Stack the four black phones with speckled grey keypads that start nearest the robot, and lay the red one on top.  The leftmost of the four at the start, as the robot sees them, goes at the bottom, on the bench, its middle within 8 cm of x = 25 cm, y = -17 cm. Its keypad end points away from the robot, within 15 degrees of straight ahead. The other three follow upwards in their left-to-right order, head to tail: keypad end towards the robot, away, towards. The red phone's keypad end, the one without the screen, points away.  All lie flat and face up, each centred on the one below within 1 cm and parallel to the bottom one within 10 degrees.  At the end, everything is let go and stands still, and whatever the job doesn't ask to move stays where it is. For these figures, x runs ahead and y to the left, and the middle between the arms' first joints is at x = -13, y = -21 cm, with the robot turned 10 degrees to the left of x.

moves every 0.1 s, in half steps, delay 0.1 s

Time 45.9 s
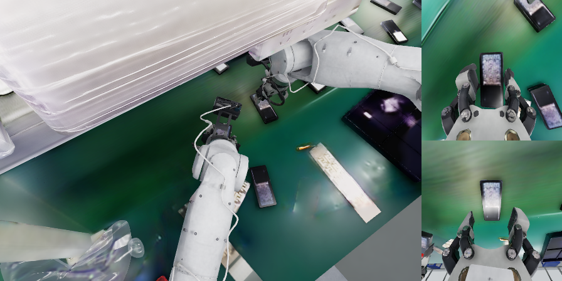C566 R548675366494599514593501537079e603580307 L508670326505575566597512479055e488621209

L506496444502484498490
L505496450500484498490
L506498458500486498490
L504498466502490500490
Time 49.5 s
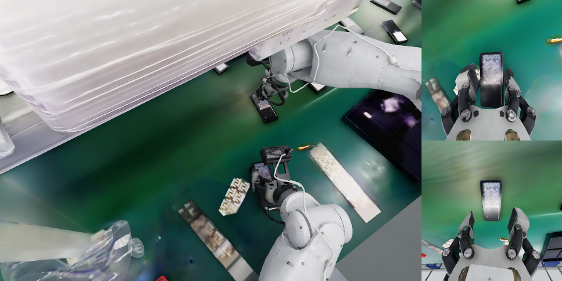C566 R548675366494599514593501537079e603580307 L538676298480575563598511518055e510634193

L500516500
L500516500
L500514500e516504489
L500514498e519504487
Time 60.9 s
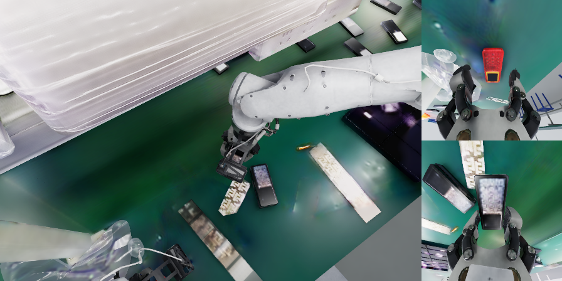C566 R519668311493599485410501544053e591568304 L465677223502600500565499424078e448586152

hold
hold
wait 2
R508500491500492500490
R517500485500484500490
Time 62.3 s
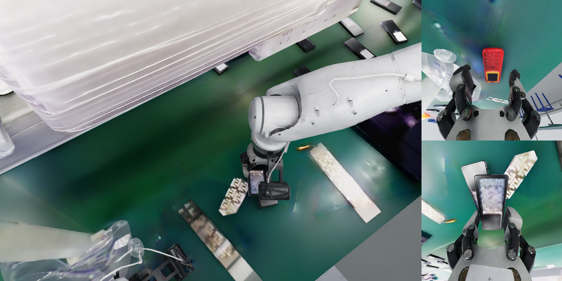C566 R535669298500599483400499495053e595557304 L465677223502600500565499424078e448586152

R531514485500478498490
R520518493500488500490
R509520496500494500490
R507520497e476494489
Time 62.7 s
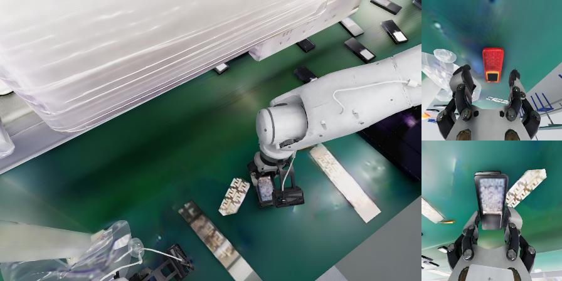C566 R538672296502599484401500484053e594554303 L465677223502600500565499424078e448586152

R503518496e472490487
R504514501
R504512501500498500490
R503514496
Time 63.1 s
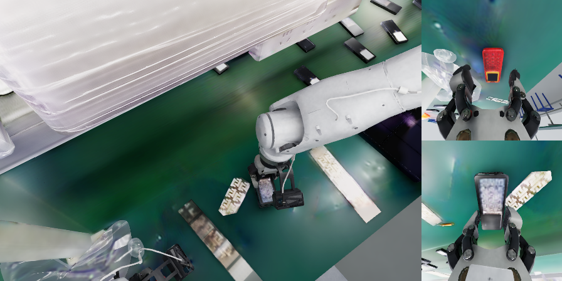C566 R539675296502599484401500483053e590554301 L465677223502600500565499424078e448586152

R503516496500496500490e485502493
R502510498e483496493
R504504501
hold
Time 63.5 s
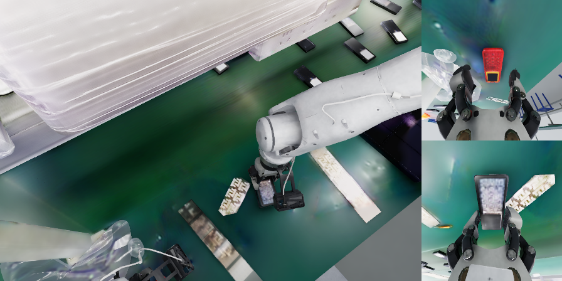C566 R540677295503599484402500481053e588554301 L465677223502600500565499424078e448586152

hold
hold
R498498500500500500526 L497522493
R498498500500500500526 L494544487500502500500
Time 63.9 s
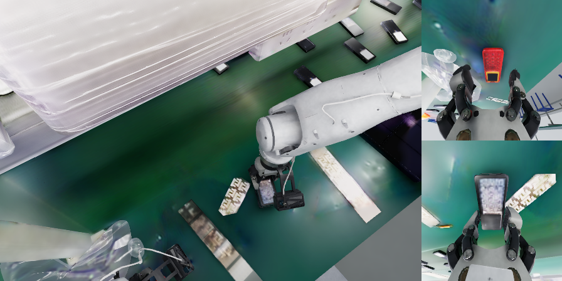C566 R540677295503599484402500481055e588554301 L464677223501600501565500424078e448586152

R500492500500500500521 L499560484
R500486500500500500505 L504564491
R500474500 L505540495
R500462500 L505516497
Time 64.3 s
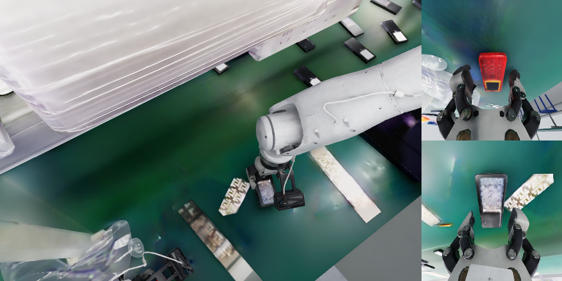C566 R540675295503599484402500481077e589551300 L464688221501600500564499423078e449590152

R508444503e512450488 L502504500
R515432507e521440486
R514444511
R534462514
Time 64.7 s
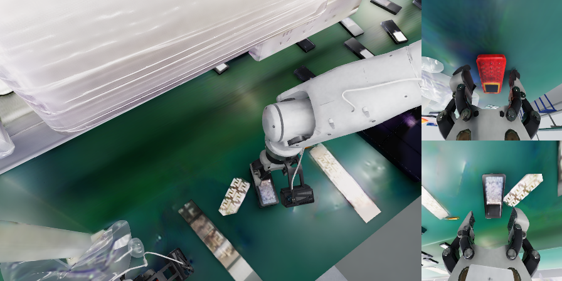C566 R541663296502599484402499481077e593542298 L464688221501600500564499423078e450590153

R557470521
R567472525
R540482516
R542494514
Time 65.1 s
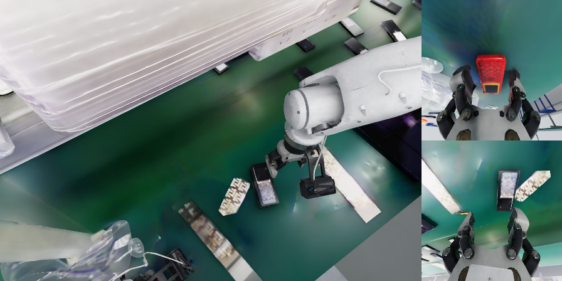C566 R551659299503599484402500481077e601537298 L464688221501600500564499423078e450590153

R558500519
R573502526
R548500517
R546502515
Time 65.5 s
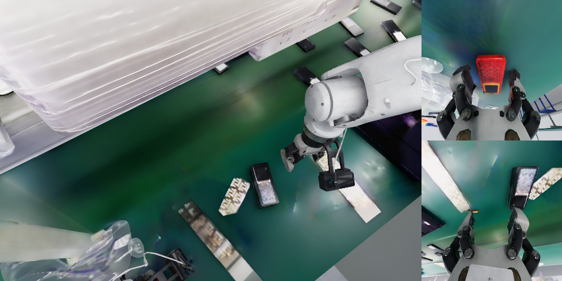C566 R563659304503599484402500481077e609535299 L464688221501600500564499423078e450590153

R558502519
R573504524500502498500
R548502515
R544502514
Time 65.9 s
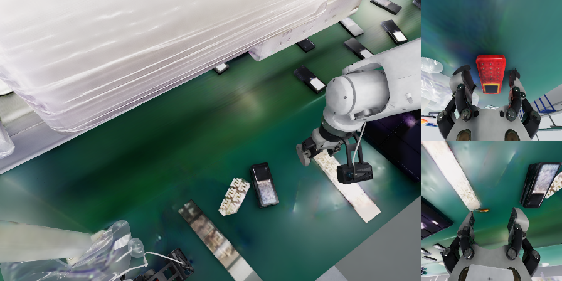C566 R573659307503599484402500481077e616534299 L464688221501600500564499423078e450590153

R550502517
R554502518e543504500
R541500512e536504501
R521500506
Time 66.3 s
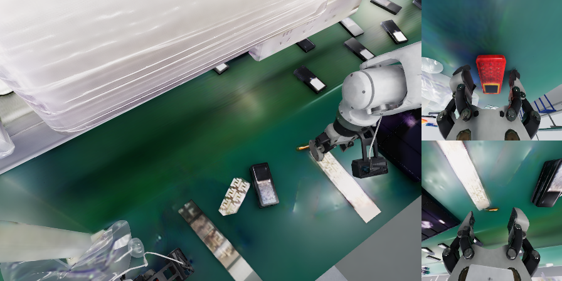C566 R584660311503599484402500481077e622533298 L464688221501600500564499423078e450590153

R517500505
R521502506
R521502506
R518500503
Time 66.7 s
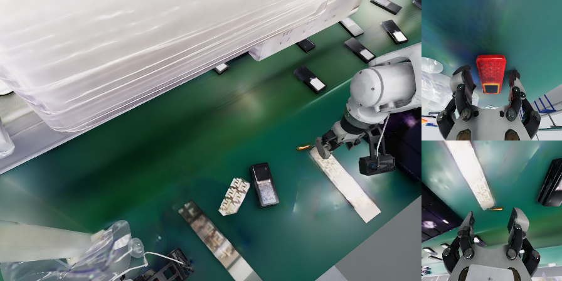C566 R587660312503599484402500481077e625533298 L464688221502600500564499423078e450590153

R513500505
R511502504
R511502504
R511500504
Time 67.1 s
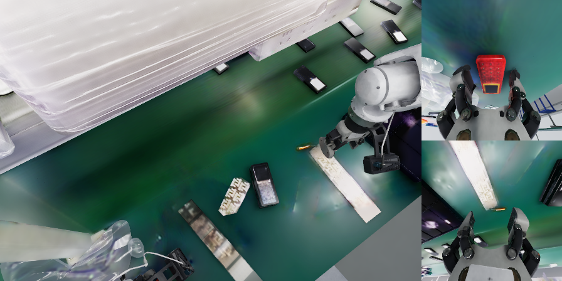C566 R590660313503599484402500481077e626533298 L464688221502600500564499423078e450590153

R511500504
R506500501
hold
hold
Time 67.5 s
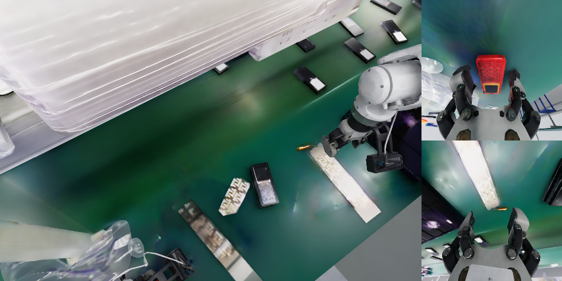C566 R591660313503599484402500481077e627533298 L464688221502600500564499423078e450590153

hold
L500500500500500500460
L500500500500500500460
L500500500500500500460
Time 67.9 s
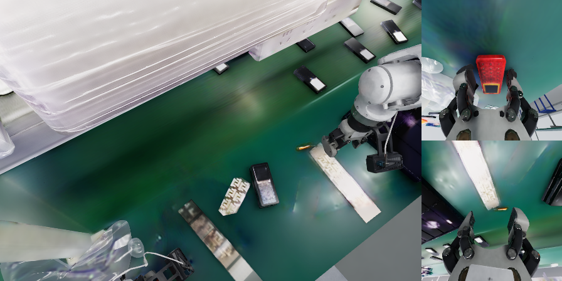C566 R591660313503599484402500481077e627533298 L464688221502600500564499423059e450590153

L500500502500500500460
L500500502500500500460
L500500500500500500460
L500476500
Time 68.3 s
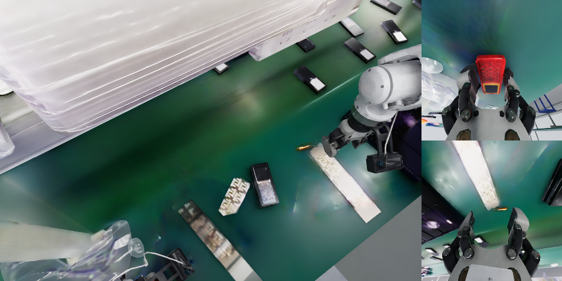C566 R591660313503599484402500481077e627533298 L464688221501600500564499423053e449590152

L500452502
L503426515502498500490
L510414524502496502490
L525418553504488503490
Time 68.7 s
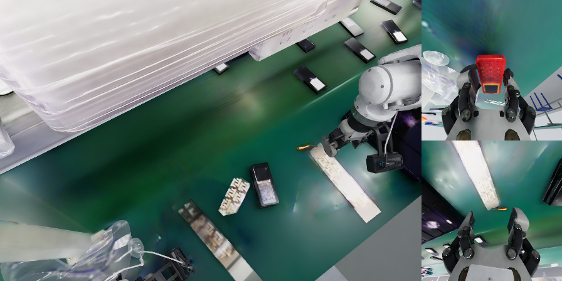C566 R591660313503599484402500481077e627533298 L466678221502600499566497425053e449588153

L541428575504480501490
L548452580504482501490
L542472571504484501490e494514574
L539482564502484498490e494502574
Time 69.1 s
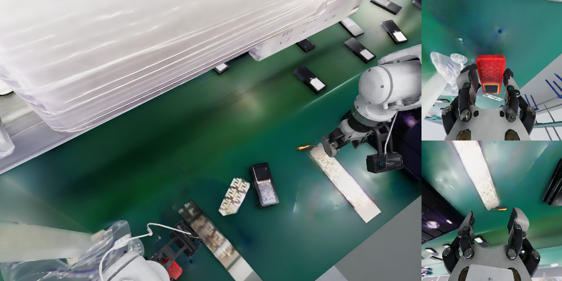C566 R591660313503599484402500481077e627533298 L475666236502600501577499436053e448591164

L519488540500492502490
L523494541500492502490
L531498551500484500490
L541496563502484500490e504494578
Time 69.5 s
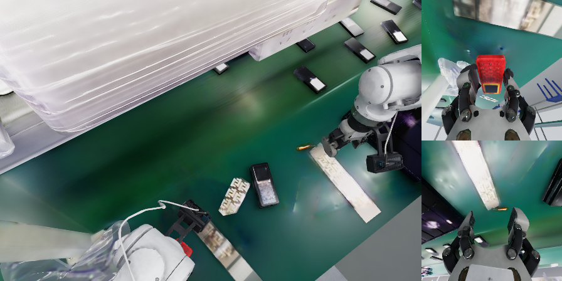C566 R591660313503599484402500481077e627533298 L480665244501600501582499442053e448593174

L523496541500490500490e498478557
L521496542500490502490
L529498552500484502490
L542498561500484500490
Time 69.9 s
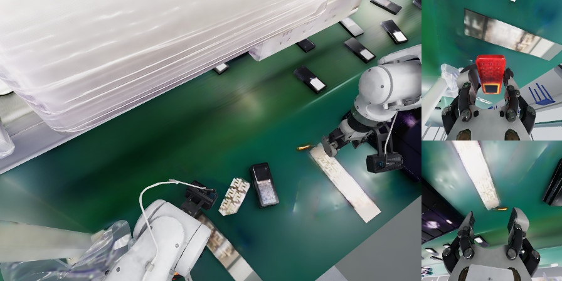C566 R591660313503599484402500481077e627533298 L488665256501600501588499453053e449592188

L523498541500490500490e507476552
L523498541500490500490e506468554
L523496553499484504490
L537496562502484502490
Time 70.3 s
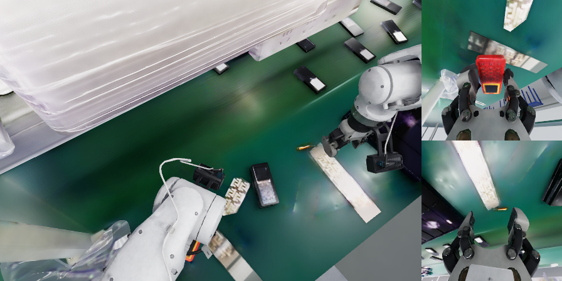C566 R591660313503599484402500481077e627533298 L494665266501600501593499462053e453590200

L525498539500490500490
L525498539500490500490e518472548
L531498553500484500490e527466562
L531494563501484504490
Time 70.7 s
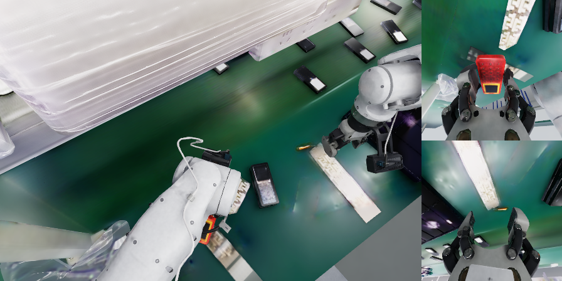C566 R591660313503599484402500481077e627533298 L500665274502600501596498471053e457589209

L521496541500488502490
L524498537500490500490
L526498546500486500490e532474547
L530496546500488500490e536466549
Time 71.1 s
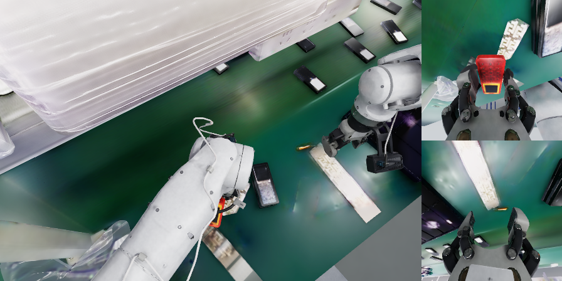C566 R591660313503599484402500481077e627533298 L508665285502600501598498482053e465587219

L513496539501490504490
L507498520
L509498516500496500490
L511498518500494500490e518474522
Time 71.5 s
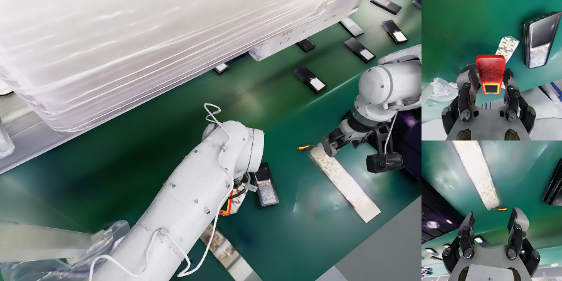C566 R591660313503599484402500481077e627533298 L510665290500600502599500486053e469583225

L513498519e518470524
L499496516499498504490
L502498513500496502490
L504498509
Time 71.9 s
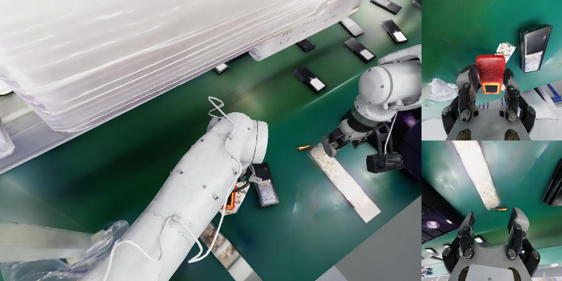C566 R591660313503599484402500481077e627533298 L512665293500600502599500490053e473580229

L506498509500498500490
L506498509500496500490e512480512
L506498509e512476512
L497498508
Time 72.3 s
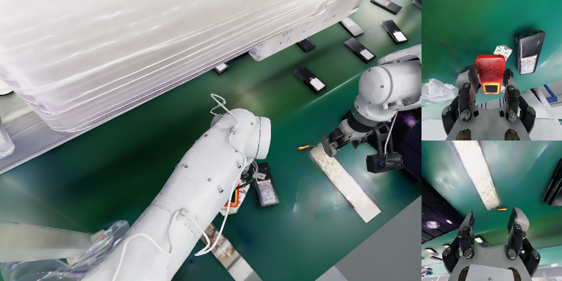C566 R591660313503599484402500481077e627533298 L514665295501600502600500492053e475579231

hold
hold
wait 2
L522498502500492498490
L546498504498486498490
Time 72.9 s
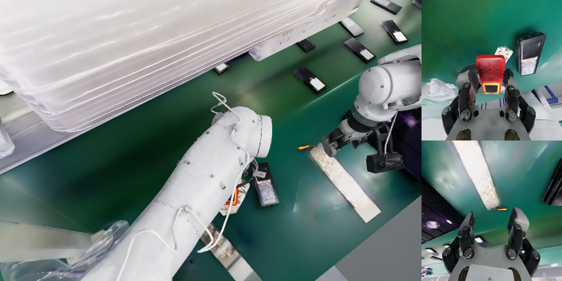C566 R591660313503599484402500481077e627533298 L514665296500600502600500495053e477578232

L568500507498482498490
L574502506498480498490
L562502503500484498490
L556512504500484498490
